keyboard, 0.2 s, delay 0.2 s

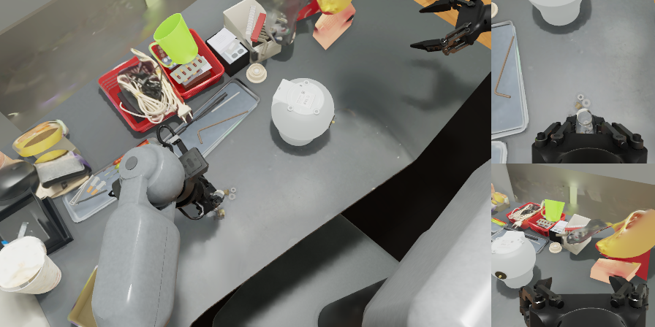R 352 753 598, -76 58 28, 33 -3 94, 89. L -61 918 291, 31 93 22, 55 1 -84, 25. Camera 973, 0 93 37, 100 0 0

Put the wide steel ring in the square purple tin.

L> a27 r2 s26 i7 q14 l5 x10
